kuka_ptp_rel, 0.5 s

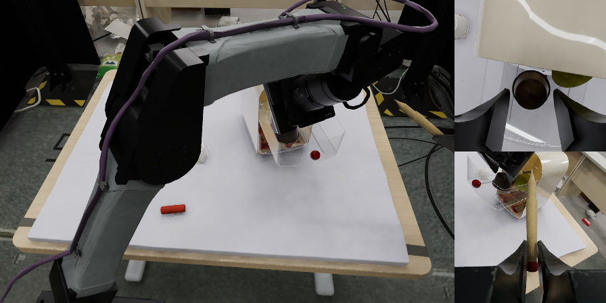R joints -20 55 15 43 -79 -21, 256 -227 195, 51 86 1, 79 -47 39, 11. L joints -53 125 116 -74 -43 -78, 336 5 138, 60 32 -73, 47 -88 -1, 53. Camera -116 73 557, 66 7 -75, 8 -100 -3

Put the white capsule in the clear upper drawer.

R: GRIP(0.0)
L: PTP_REL {A1 2.60, A2 -14.71, A3 -11.06, A4 5.26, A5 4.09, A6 4.30}
L: GRIP(51.8)
